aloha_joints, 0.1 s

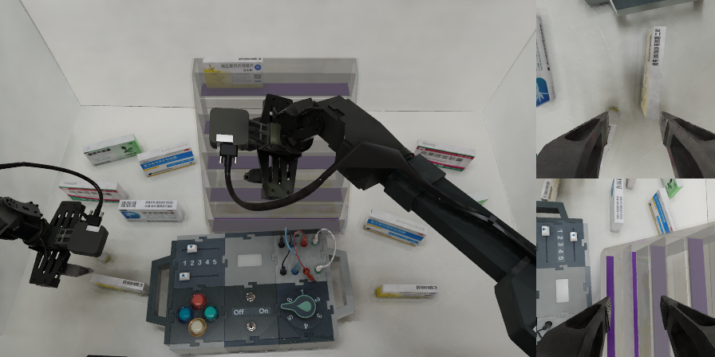R joints 37 6 2 17 54 -63, 353 47 319, 22 50 -84, 97 2 26, 42. L joints 26 -1 45 -20 53 137, 249 357 130, 3 -28 -96, -99 13 -7, 42. Camera 14 7 862, 49 2 -87, 3 -100 0
[0.455, -0.024, 0.785, -0.352, 0.925, 2.396, 0.63, 0.652, 0.106, 0.027, 0.297, 0.939, -1.102, 0.63]

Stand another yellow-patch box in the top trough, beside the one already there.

[0.468, 0.007, 0.832, -0.319, 0.865, 2.406, 0.64, 0.662, 0.130, -0.037, 0.316, 0.992, -1.157, 0.64]
